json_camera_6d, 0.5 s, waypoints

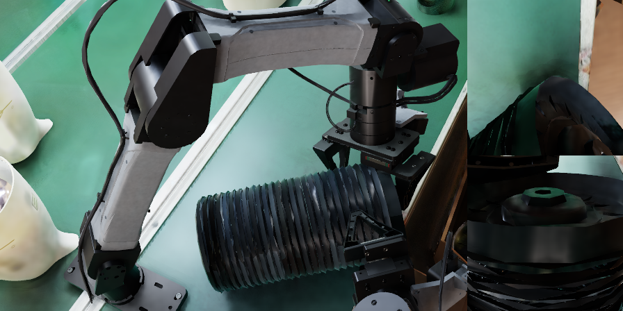R 164 115 662, -10 -58 81, 25 77 59, 98. L 192 44 734, 13 82 55, 72 30 -62, 98. Camera 706, -22 -58 -78
{"right": {"position": [0.164, 0.115, 0.662], "rotation": [0.963, -0.260, -0.071, 0.251, 0.769, 0.588], "gripper": 0.098}, "left": {"position": [0.192, 0.044, 0.734], "rotation": [0.679, -0.481, 0.554, 0.722, 0.302, -0.623], "gripper": 0.098}}

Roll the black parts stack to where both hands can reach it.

{"right": {"position": [0.167, 0.081, 0.647], "rotation": [0.963, -0.244, -0.111, 0.258, 0.731, 0.632], "gripper": 0.098}, "left": {"position": [0.186, 0.043, 0.697], "rotation": [0.656, -0.443, 0.611, 0.737, 0.201, -0.645], "gripper": 0.098}}
